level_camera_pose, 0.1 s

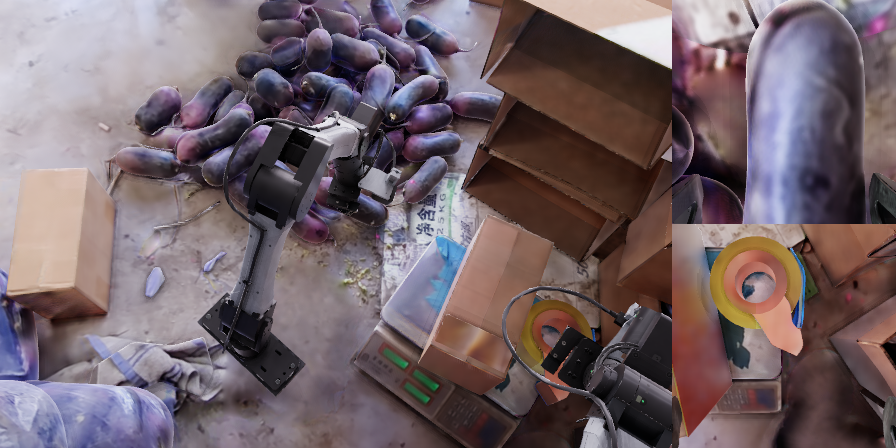R 369 853 163, 24 92 31, 80 0 -60, 97. L 38 1149 605, 11 99 0, -31 3 -95, 83. Camera 1213, 0 91 42, 100 0 0
R592713291524592531580500440097 L510787401511599500469503405083

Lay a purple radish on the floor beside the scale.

R592713291524592531580499440098 L509792399509600495468498405084
